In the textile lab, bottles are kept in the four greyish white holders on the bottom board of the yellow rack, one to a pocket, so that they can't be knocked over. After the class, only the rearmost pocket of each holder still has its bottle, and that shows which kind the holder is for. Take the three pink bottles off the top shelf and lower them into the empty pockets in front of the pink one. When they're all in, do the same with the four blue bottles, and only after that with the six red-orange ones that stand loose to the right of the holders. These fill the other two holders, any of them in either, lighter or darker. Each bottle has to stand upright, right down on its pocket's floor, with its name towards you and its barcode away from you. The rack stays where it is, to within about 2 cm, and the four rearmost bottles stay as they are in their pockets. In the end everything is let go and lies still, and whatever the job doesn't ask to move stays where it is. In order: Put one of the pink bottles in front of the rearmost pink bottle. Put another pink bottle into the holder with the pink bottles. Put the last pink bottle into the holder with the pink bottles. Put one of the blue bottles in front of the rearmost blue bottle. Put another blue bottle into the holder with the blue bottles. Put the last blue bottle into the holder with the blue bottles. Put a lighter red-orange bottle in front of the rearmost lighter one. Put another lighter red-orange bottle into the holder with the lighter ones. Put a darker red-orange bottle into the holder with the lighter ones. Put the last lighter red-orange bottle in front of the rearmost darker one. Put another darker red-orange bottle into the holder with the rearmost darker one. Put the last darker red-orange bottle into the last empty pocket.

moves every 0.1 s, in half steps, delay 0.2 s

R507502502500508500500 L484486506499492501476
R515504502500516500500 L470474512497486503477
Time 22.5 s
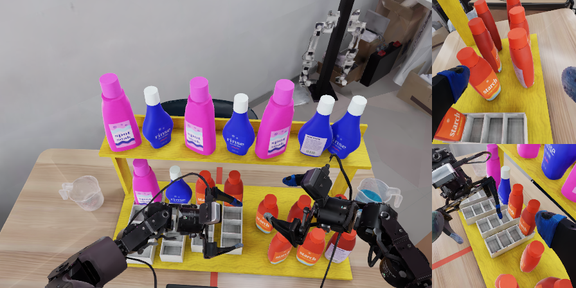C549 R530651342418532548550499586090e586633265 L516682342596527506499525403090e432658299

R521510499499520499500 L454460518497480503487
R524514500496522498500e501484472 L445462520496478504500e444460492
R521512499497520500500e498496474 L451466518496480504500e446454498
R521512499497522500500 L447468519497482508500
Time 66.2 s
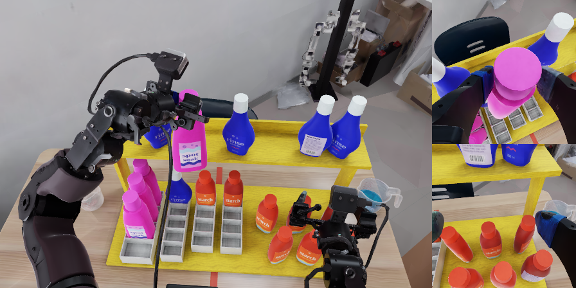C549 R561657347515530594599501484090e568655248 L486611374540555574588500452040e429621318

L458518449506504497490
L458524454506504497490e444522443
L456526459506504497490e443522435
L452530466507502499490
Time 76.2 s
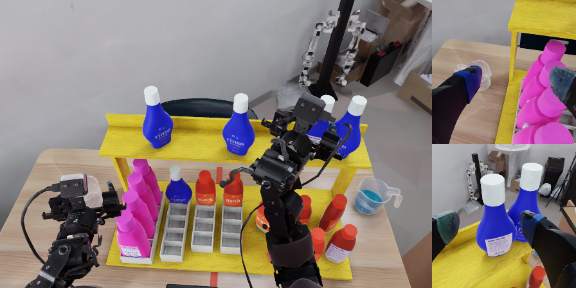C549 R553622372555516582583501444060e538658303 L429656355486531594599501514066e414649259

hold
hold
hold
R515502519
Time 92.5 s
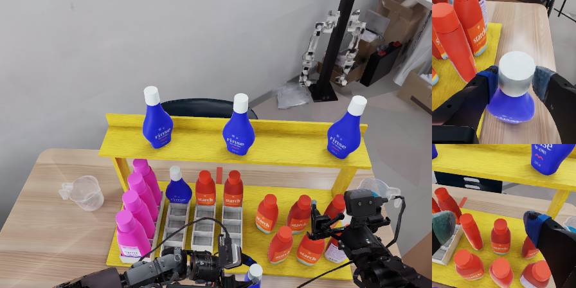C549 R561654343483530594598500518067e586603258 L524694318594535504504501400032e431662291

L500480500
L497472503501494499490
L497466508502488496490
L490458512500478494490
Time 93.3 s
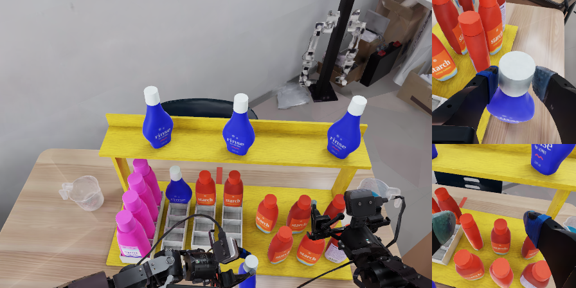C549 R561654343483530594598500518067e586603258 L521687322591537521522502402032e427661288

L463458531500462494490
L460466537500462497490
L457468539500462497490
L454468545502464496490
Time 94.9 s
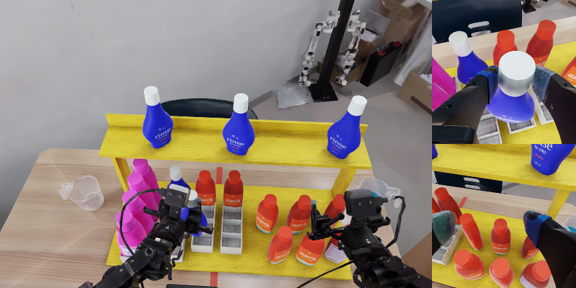C549 R561654343483530594598500518067e586603258 L484674358527537589596501470032e428664280

L465490554507470499490e558526507
L476488542507478499490e557526497
L482496530504480496490
L489506524502484496490
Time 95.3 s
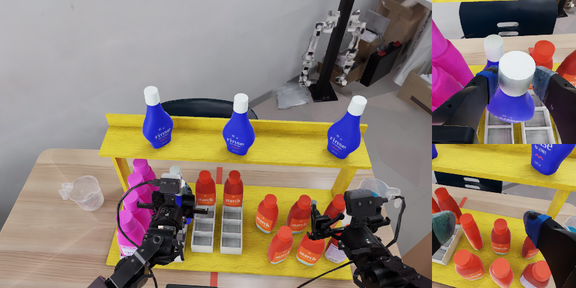C549 R561654343483530594598500518067e586603258 L476675368506536593600502492032e435667282

L486500526504484499490
L488490525507486499490e547512498
L491488519506490500490e551514491
L494496514503490497490
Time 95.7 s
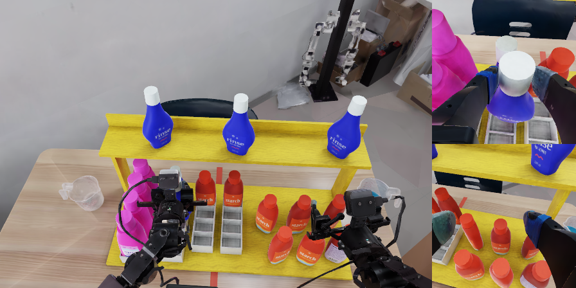C549 R561654343483530594598500518067e586603258 L473678372497537593600501503032e442669282

L497504511501492499490
L494498514504492499490
L491490517506490500490e531504501
L495488513506494500490e531504498
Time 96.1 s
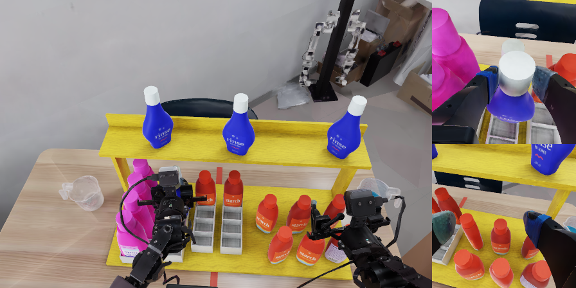C549 R561654343483530594598500518067e586603258 L472680374492537592600500509032e448671281

L501488507
L503492503
L499490501
L500490503
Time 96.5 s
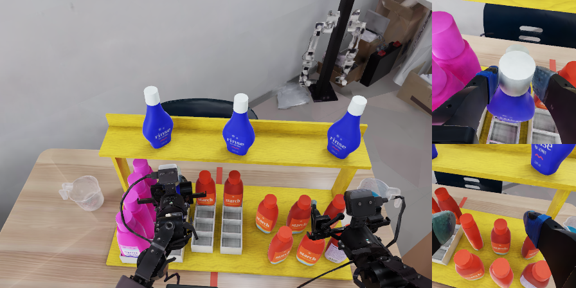C549 R561654343483530594598500518067e586603258 L471679376489537592599500512032e452672282

L500490503
L500490503
L501492501
L500494500
hold
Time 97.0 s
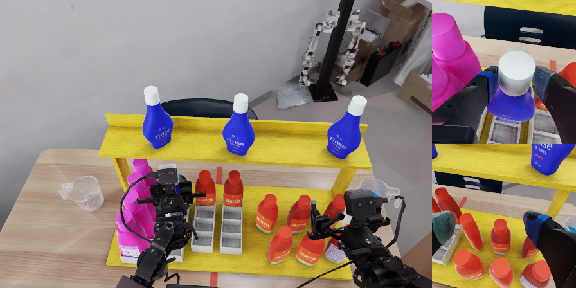C549 R561654343483530594598500518067e586603258 L470679376488536593599500512032e452672281

hold
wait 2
L499504501
L496508501
L497524500
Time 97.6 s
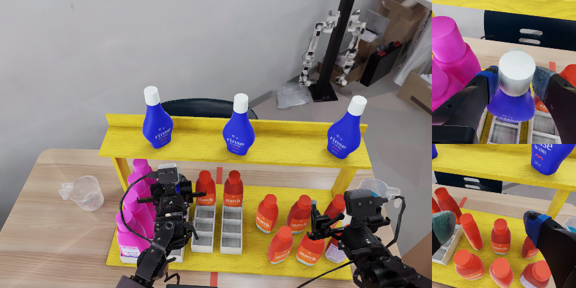C549 R561654343483530594598500518067e586603258 L471678376488535593599500512032e452672281

L499536499
L500540497
L500532497
L500520497
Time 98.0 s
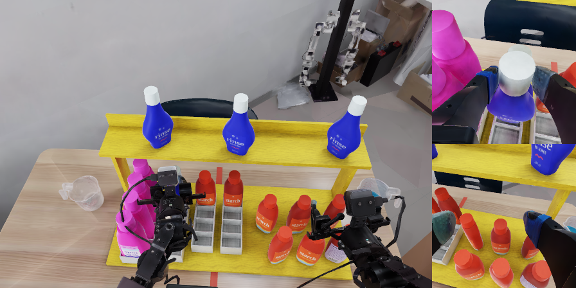C549 R561654343483530594598500518067e586603258 L470681377488534593599500512032e452672281

L501516499
L500518500
L500522500
L500522500
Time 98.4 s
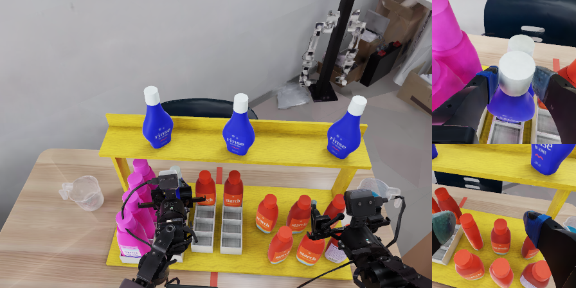C549 R561654343483530594598500518067e586603258 L470684377488534593599500512032e453672280

L501522499
L501514499
L501508499
L500504500
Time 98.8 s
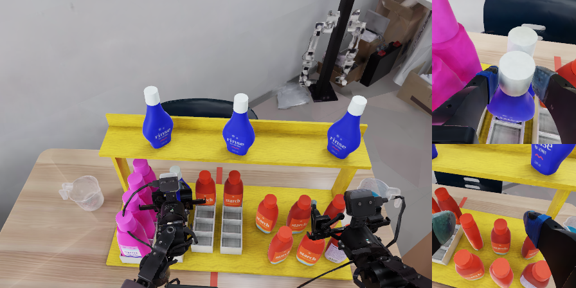C549 R561654343483530594598500518067e586603258 L470687377488534593599500512032e454672280

L500504500
L500506500
L500506500
L500502500
hold
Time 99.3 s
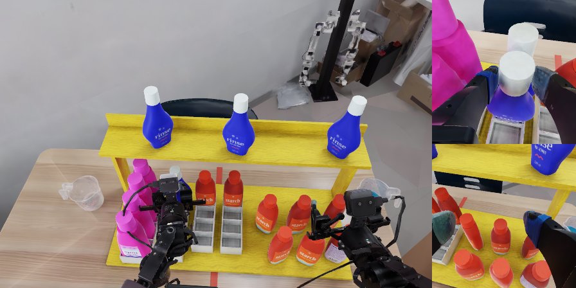C549 R561654343483530594598500518067e586603258 L470688377488535593599500512031e454672280

hold
R507482513497508500492 L501502499500500500536
R514464527493514498492 L501502499500500500536
R517440542496520498495 L503490492500498500530
R518430549499522501500 L505478482497496500510
R515430549500520503500 L508472479
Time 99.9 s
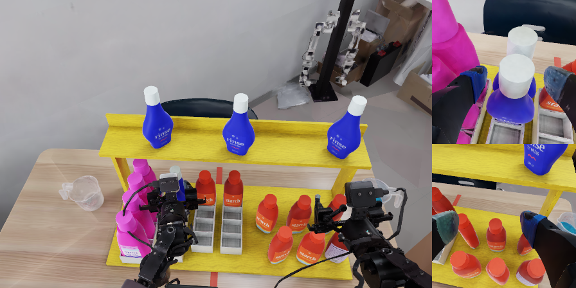C549 R563651346489535593599499512060e586607255 L470687377488533594599500513061e454672280

R520414560496526504500 L501462469497498500500
R527398570494532503500 L487448460497496500500
R521402567496530501500 L475450464
R515410560499524501500 L469466469e493502471
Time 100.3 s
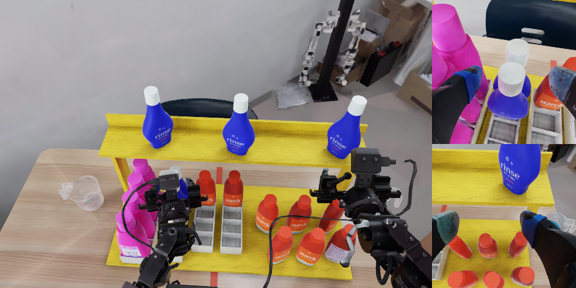C549 R566642353502540591600500497060e587617257 L471680374486534593599500515066e453672279

R516432550494520503500 L466476472e497502470
R509452533499512501500 L477490481
R510452532500514503500e488508558 L472490482499498501500
R517450536494520503500e480504573 L457484477
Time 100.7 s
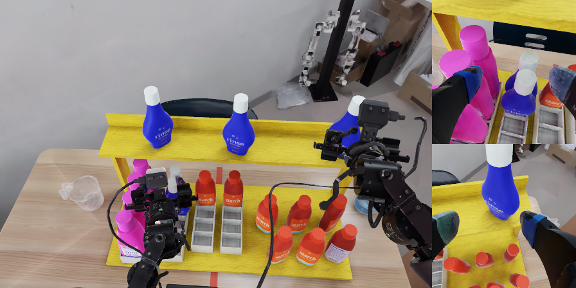C549 R571628364519547586598499478060e588618275 L466670368485532593599500516066e451672275

R509464533497514506500 L461486481
R497492514 L460492480
L451490477e479496471
L433482475499500501500e473492468
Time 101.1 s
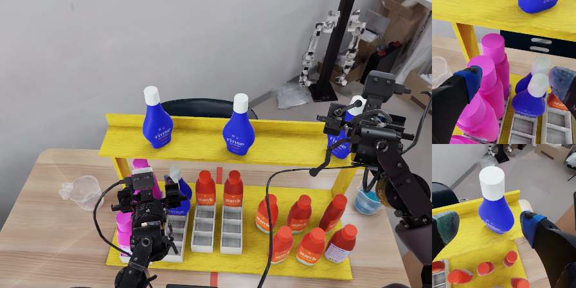C549 R573619370528549583595500468060e585618287 L459665366484531594599500517066e448672272

L435486473
L433490475
L434490476497500503500
L458498484
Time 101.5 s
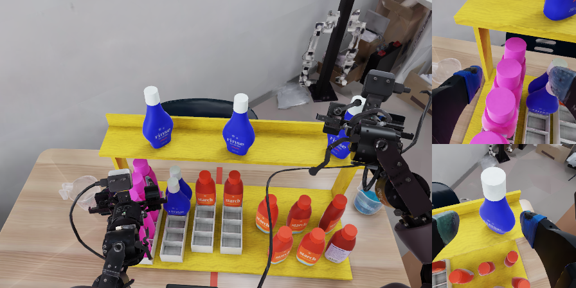C549 R573619371527549583595500468060e584617287 L448661361486531594599499515066e442671267

Re498512504 L464498484
Re497514506 L465496486
R499504501 L457494486
R497508500 L476500489499500501500
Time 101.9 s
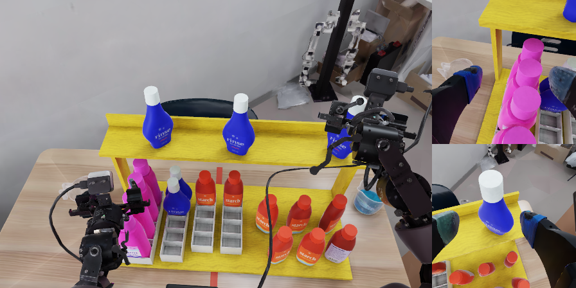C549 R574617370528549583595501467060e584618287 L441659359486532594599500514066e438669264

L481500491
L481502491
L479500492
L483502494
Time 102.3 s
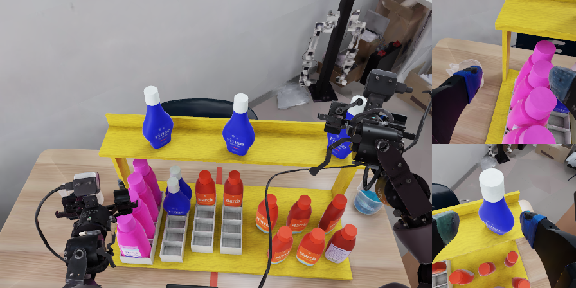C549 R574618370528549583595501468060e584619288 L434657357486531594599500515066e435667261

L486500494
Re497514506 L485502492
Re495516507 L485502492
L487502495
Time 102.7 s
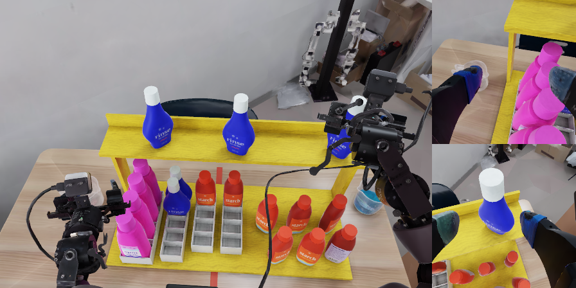C549 R574618370528549583595500468060e584619288 L431656356485531594599500515066e434667260

L493504495
L497506497
L500508497
L499506499
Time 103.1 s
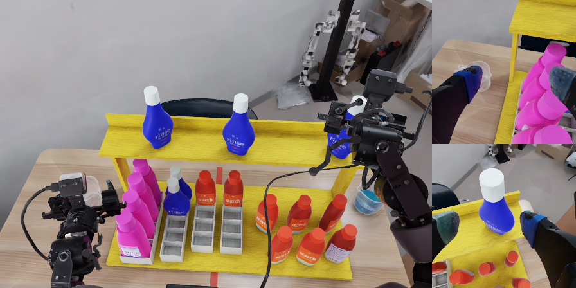C549 R574618371528549583595501468060e584620289 L429656355485530594599500516066e433666260

L499506499
L500504497
hold
hold
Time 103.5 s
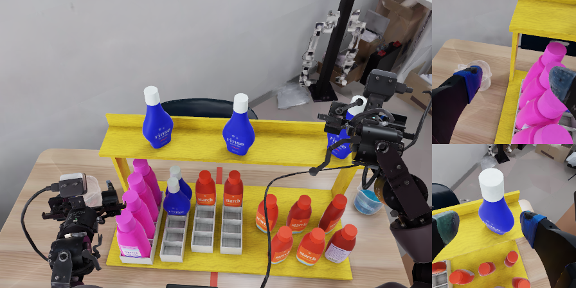C549 R574618370528549583595501468060e584621289 L429656355485531594599500515066e433666260

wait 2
R508508523
R515514540
R515516540
R511516533
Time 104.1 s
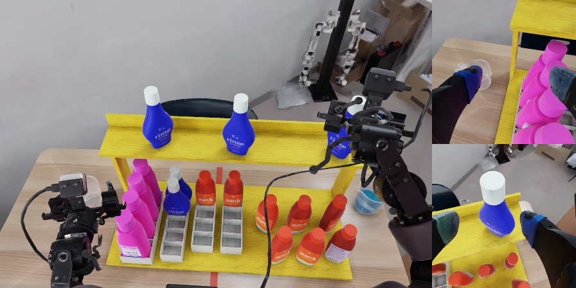C549 R574618372528549583595500468060e583621289 L429656355485531594599500515066e433666259

R510512529
R509512524
R508510520e488516517
R505508517e488518517
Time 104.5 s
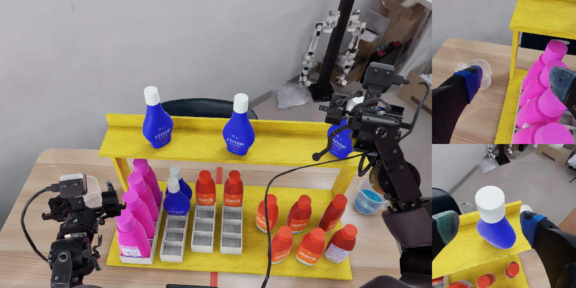C549 R576620379528549583595501468060e581622293 L429656355485532594599500515066e433666259

R502508514
R504506513
R505506514
R505502514
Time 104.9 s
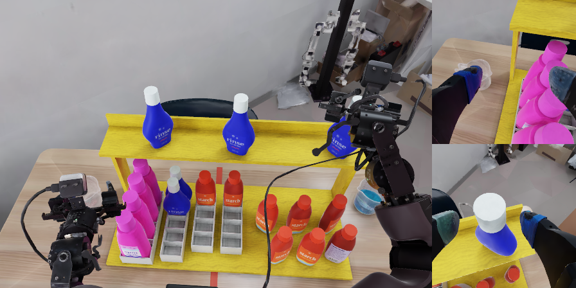C549 R577622383528549583595500468060e579624296 L429656355485531594599500515066e433666259

R504500507
R503498503
hold
hold
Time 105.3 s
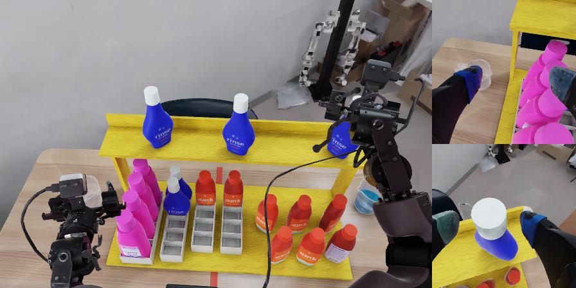C549 R578623385527550582595501468060e578625298 L429656355485531594599500515066e433666259

R501498501501500499460
R501498501501500499460
R500498500501500499460
R500500500500500500469
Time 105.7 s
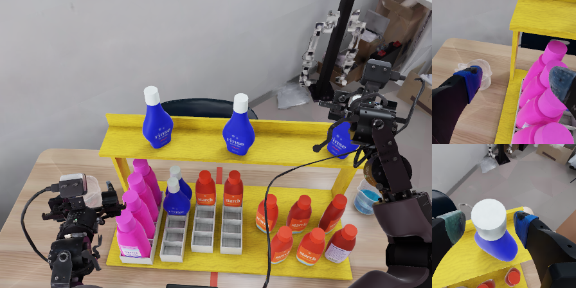C549 R578623385528549583595501468039e578625298 L429656355485531594599500515066e433666259

R500500500500500500469
R501498499500500500469
R500488500
R500480500
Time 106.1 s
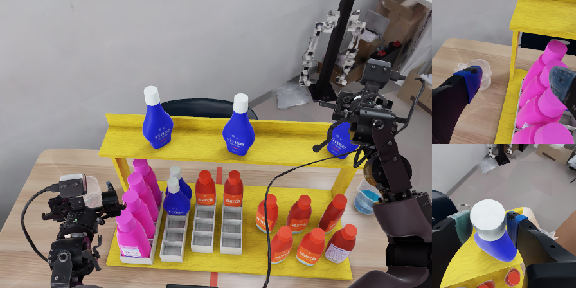C549 R578623385528549583595500468031e578625298 L429656355485531594599500515066e433666259

R491476487500498500490
R481470474504494499490
R468466459504490499490
R465462451506490500490
R457466450506486500490e512506478
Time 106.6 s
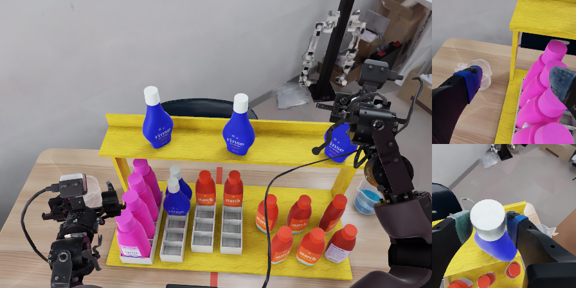C549 R576622382525552582596500471031e579624297 L429656355485531594599500515066e433666259

R452468451507486499490e509508481
R449486457507486499490
R446500460506484497490
R443512468504484499490
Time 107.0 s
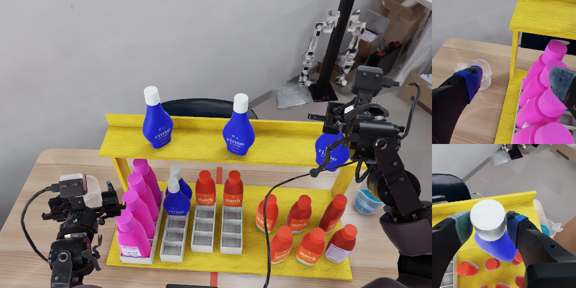C549 R566618371517551584598500480031e581624292 L429656355485531594599500515066e433666259

R444518475504486499490
R443524482503486500490
R443528485503486500490
R442530491506486500490e488532508
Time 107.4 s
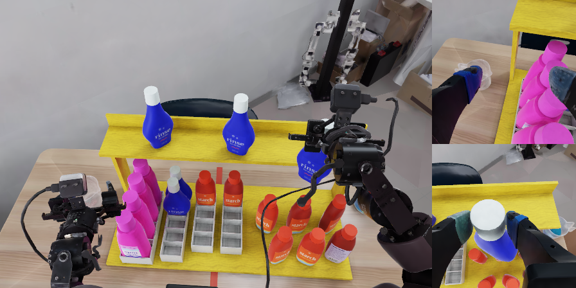C549 R556622366509551585599500490031e583626290 L429656355485531594599500515066e433666259

R441536492504486499490e484540512
R441536495503488500490
R438536495501488501490
R441530498504488502490
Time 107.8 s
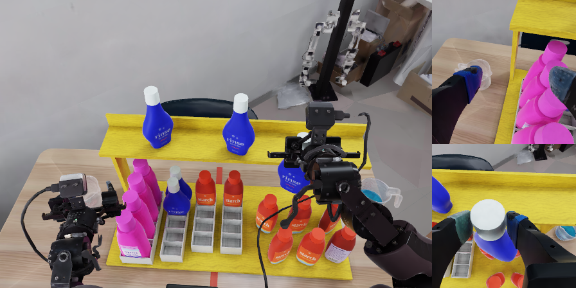C549 R544630363501551586600500500031e580632291 L429656355485531594599500515066e433666259

R438532498504488502490
R441534498504490502490
R438534498503488503490
R436536496501488501490
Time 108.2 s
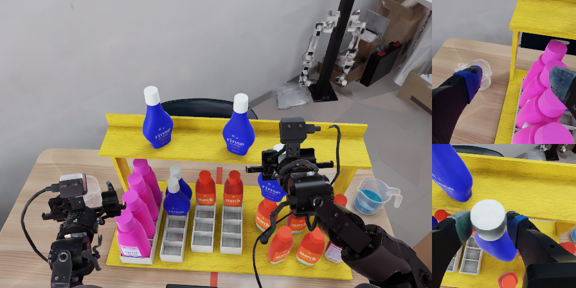C549 R533638362494551586600499507031e575640294 L429656355485531594599500515066e433666259

R436534499503490500490e456546508
R436534499504488502490
R435536497501488501490
R439536499501490501490
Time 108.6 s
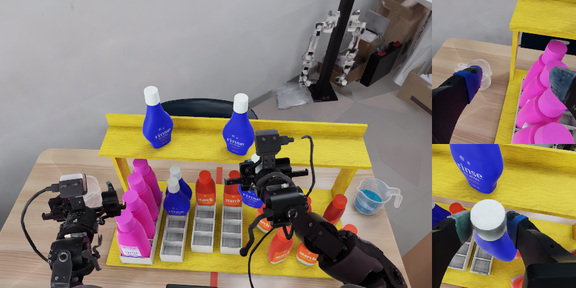C549 R521646362488550585599500514031e568648296 L429656355485531594599500515066e433666259

R438532500504490502490e444546495
R438532500503490500490e438552489
R436534499500490503490
R436534499500490503490
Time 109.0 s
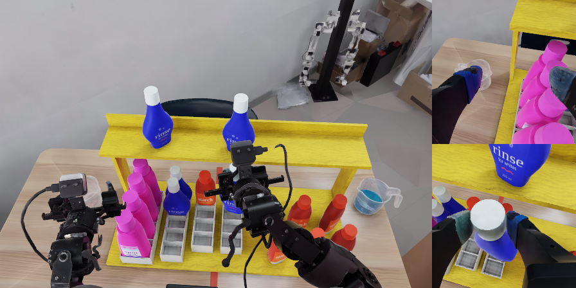C549 R509653361482550584598499522031e560655296 L429656355485531594599500515066e433666259

R438530500504490502490e447532484
R436532499504490502490e441536478
R436534499501490504490
R438536500500490503490
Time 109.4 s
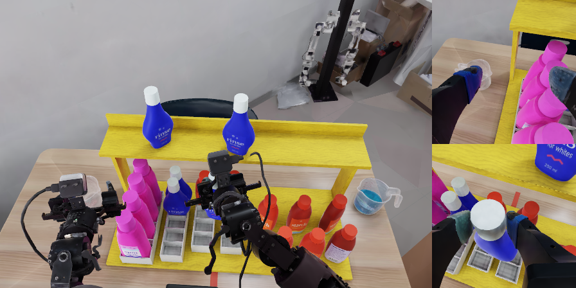C549 R499660361476551583596499528031e551661295 L429656355485531594599500515066e433666259

R438530503503490500490
R437530506503488500490e454514488
R439530508503488500490e454512488
R463516507503494503490
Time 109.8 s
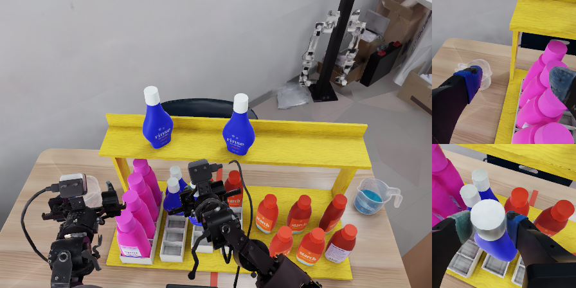C549 R486669361469551580593500536031e542665292 L429656355485531594599500515066e433666259

R470512509503496503490
R467508511504494502490
R463512510501492501490
R470506509503494503490
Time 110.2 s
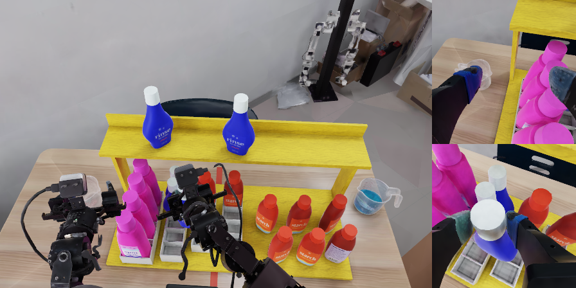C549 R478675362466551579592500540031e536667291 L429656355485531594599500515066e433666259

R477496513506496503490
R478494512506496503490e498490518
R480494511504496502490e499490520
R484492512506496500490
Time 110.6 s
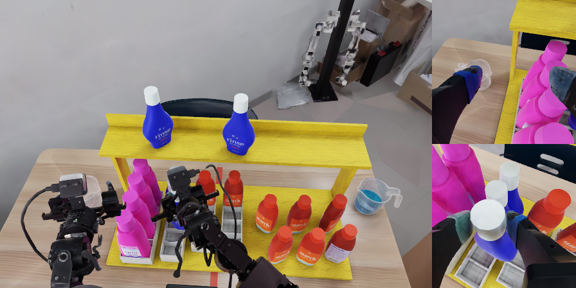C549 R474678363463552577591501542031e533666291 L429656355485531594599500515066e433666259

R487492512506496500490
R484490512504496502490
R485490511506498503490
R488486508506498503490
